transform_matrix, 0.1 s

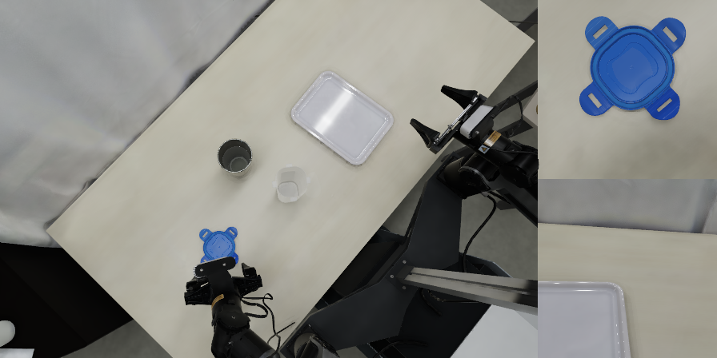R 179 -304 207, 97 -2 -25, 0 -100 9, 99. L 272 307 136, 41 -12 -90, -56 -82 -14, 99. Camera 240 174 965, 13 -13 -98, -73 -69 -1
right matrix: 0.250 -0.002 0.968 0.179 0.083 -0.996 -0.023 -0.304 0.965 0.086 -0.249 0.207; gripper: 0.099
left matrix: 0.722 -0.558 0.409 0.272 -0.564 -0.817 -0.119 0.307 0.401 -0.144 -0.905 0.136; gripper: 0.099

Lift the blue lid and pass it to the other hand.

left matrix: 0.701 -0.653 0.289 0.297 -0.612 -0.758 -0.228 0.308 0.368 -0.017 -0.930 0.105
